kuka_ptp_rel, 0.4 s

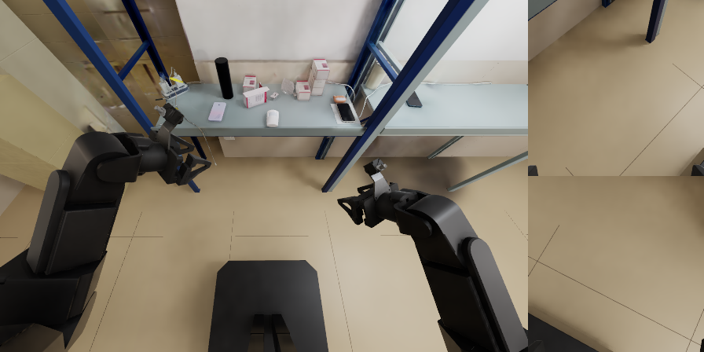R joints 16 23 -3 -128 -30 14 72, 402 -213 210, 56 30 -77, 47 -88 0, 69. L joints 6 -32 -3 124 51 -18 -76, 470 183 300, 52 -52 -67, -71 -71 0, 69. Torso joints 0. Base. Camera 220 26 627, 51 -1 -86, -1 -100 0

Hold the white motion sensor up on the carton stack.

R: GRIP(70.5)
L: GRIP(69.9)
SET_base({forward 19.3, left 2.5, turn_left 0.00})
